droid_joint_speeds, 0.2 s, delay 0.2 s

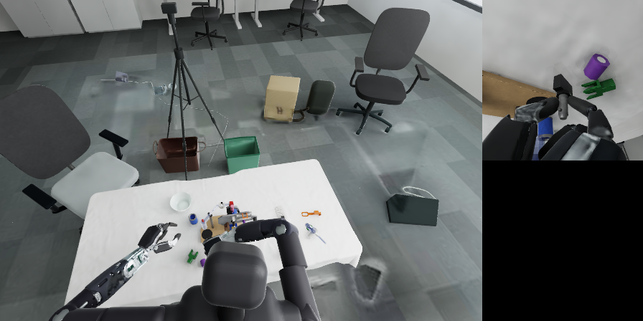R joints -103 -19 115 -80 47 -10 -11, 312 92 66, 30 40 -86, -67 73 11, 11, tips 17 23 127, 21 66 145, 6 38 86, -11 34 83, -29 33 81. L joints -12 71 -28 -114 3 -3 23, 342 219 241, 53 -70 -48, 81 24 54, 27, tips -34 10 128, -33 69 145, -11 34 84, 6 36 82, 22 39 80. Camera -67 -34 1186, 63 -3 -78, -5 -100 0

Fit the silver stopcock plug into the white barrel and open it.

[0.42, -0.51, -0.26, -0.37, -0.37, 0.25, -0.44, 1.00, 0.000, 0.000, 0.000, 0.000, 0.000, 0.000, 0.000, 0.000, 0.000, 0.000, 0.000, 0.000, 0.000, 0.000, 0.000, -1.00, -0.39, -0.38, 0.34, -0.30, -0.45, -0.94, 0.64, 0.000, 0.000, 0.000, 0.000, 0.000, 0.000, 0.000, 0.000, 0.000, 0.000, 0.000, 0.000, 0.000, 0.000, 0.000]
